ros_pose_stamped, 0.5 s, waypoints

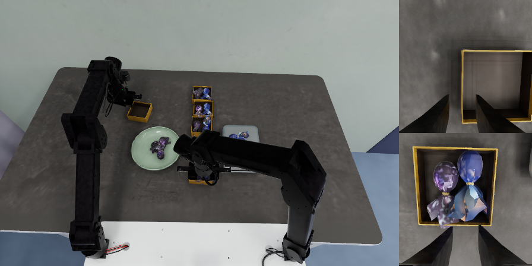R 219 -26 63, 9 -2 -100, -3 -100 2, 25. L 544 301 62, 20 -9 -98, -17 -98 6, 26. Camera -105 -11 827, 55 0 -83, 1 -100 0
right_pose: {position: {x: 0.2195, y: -0.0256, z: 0.0627}, orientation: {x: 0.999, y: -0.015, z: 0.045, w: 0.011}}
right_gripper: {position: 0.0245}
left_pose: {position: {x: 0.5439, y: 0.3006, z: 0.0620}, orientation: {x: 0.991, y: -0.082, z: 0.102, w: 0.036}}
left_gripper: {position: 0.0256}

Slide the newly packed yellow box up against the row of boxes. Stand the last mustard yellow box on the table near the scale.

right_pose: {position: {x: 0.1993, y: -0.0139, z: 0.0467}, orientation: {x: 0.992, y: -0.007, z: 0.129, w: 0.007}}
right_gripper: {position: 0.0231}
left_pose: {position: {x: 0.5499, y: 0.2987, z: 0.0440}, orientation: {x: 0.989, y: -0.079, z: 0.109, w: 0.066}}
left_gripper: {position: 0.0250}
